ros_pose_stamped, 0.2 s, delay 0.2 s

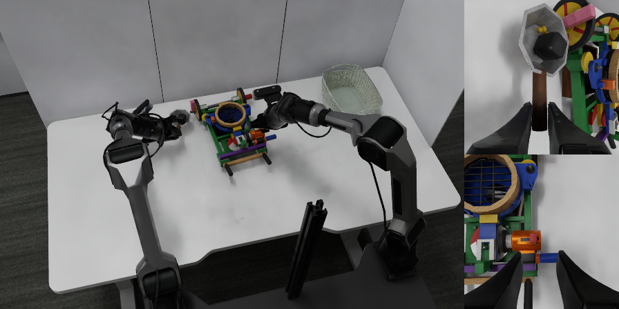R 421 -63 137, 50 6 -87, 11 -99 -1, 32. L 500 207 63, 23 -67 -70, -2 -73 69, 14. Camera -433 230 1231, 57 -12 -81, -21 -98 0
right_pose: {position: {x: 0.4211, y: -0.0628, z: 0.1371}, orientation: {x: -0.965, y: -0.055, z: -0.258, w: 0.017}}
right_gripper: {position: 0.0319}
left_pose: {position: {x: 0.4998, y: 0.2070, z: 0.0627}, orientation: {x: 0.922, y: 0.033, z: 0.114, w: 0.369}}
left_gripper: {position: 0.0138}

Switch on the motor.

right_gripper: {position: 0.0326}
left_pose: {position: {x: 0.4998, y: 0.2070, z: 0.0627}, orientation: {x: 0.922, y: 0.032, z: 0.114, w: 0.369}}
left_gripper: {position: 0.0000}
